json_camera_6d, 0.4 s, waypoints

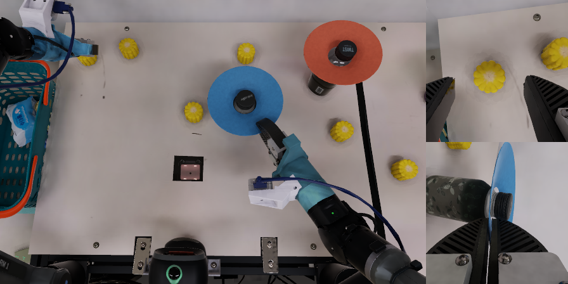R 101 -31 596, -44 -73 52, -20 -49 -85, 2. L -327 -224 702, 8 -28 96, 99 14 -5, 69. Camera 841, -1 -27 -96
{"right": {"position": [0.101, -0.031, 0.596], "rotation": [-0.876, 0.477, -0.067, -0.202, -0.489, -0.849], "gripper": 0.002}, "left": {"position": [-0.327, -0.224, 0.702], "rotation": [0.118, -0.952, -0.284, 0.990, 0.137, -0.046], "gripper": 0.069}}

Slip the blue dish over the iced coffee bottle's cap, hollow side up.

{"right": {"position": [0.096, -0.028, 0.600], "rotation": [-0.878, 0.462, -0.124, -0.143, -0.502, -0.853], "gripper": 0.028}, "left": {"position": [-0.327, -0.224, 0.702], "rotation": [0.120, -0.952, -0.283, 0.989, 0.138, -0.046], "gripper": 0.070}}
